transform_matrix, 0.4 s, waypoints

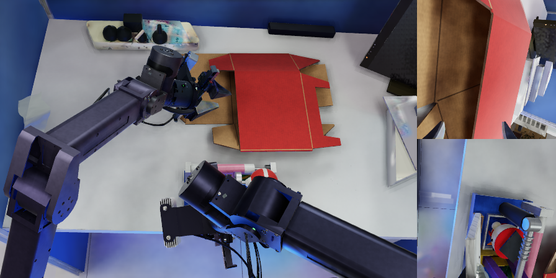R 191 -38 159, 25 22 -94, 95 16 28, 6. L 477 -70 89, 24 -82 -52, 19 -49 85, 45. Camera 6 4 868, 43 -5 -90, -1 -100 5
right matrix: -0.209 0.946 0.247 0.191 0.964 0.157 0.215 -0.038 0.165 0.283 -0.945 0.159; gripper: 0.006
left matrix: 0.951 0.191 0.242 0.477 0.306 -0.489 -0.817 -0.070 -0.038 0.851 -0.524 0.089; gripper: 0.045

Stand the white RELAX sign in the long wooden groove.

right matrix: -0.024 0.999 0.022 0.218 0.968 0.018 0.252 -0.061 0.251 0.028 -0.968 0.153; gripper: 0.000
left matrix: 0.956 0.157 0.249 0.480 0.294 -0.480 -0.827 -0.072 -0.010 0.863 -0.505 0.096; gripper: 0.044
